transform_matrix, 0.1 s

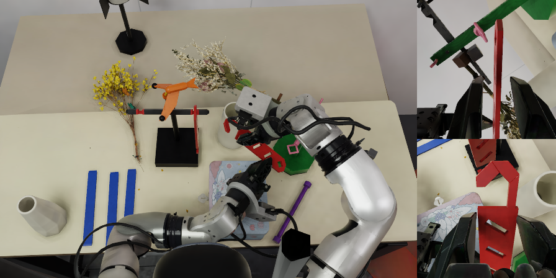R 346 -91 198, 21 53 -82, 90 -44 -5, 36. L 297 -134 147, 77 -60 -21, 20 54 -82, 23. Camera -9 -3 864, 46 -2 -89, -5 -100 -1
right matrix: 0.383 0.899 0.212 0.346 0.731 -0.435 0.526 -0.091 0.565 -0.046 -0.824 0.198; gripper: 0.036
left matrix: -0.605 0.201 0.770 0.297 -0.589 0.538 -0.603 -0.134 -0.536 -0.819 -0.207 0.147; gripper: 0.023

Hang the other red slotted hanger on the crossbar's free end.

right matrix: 0.382 0.900 0.212 0.346 0.731 -0.434 0.526 -0.091 0.565 -0.046 -0.824 0.198; gripper: 0.000
left matrix: -0.609 0.190 0.770 0.305 -0.586 0.545 -0.599 -0.140 -0.534 -0.816 -0.220 0.142; gripper: 0.022
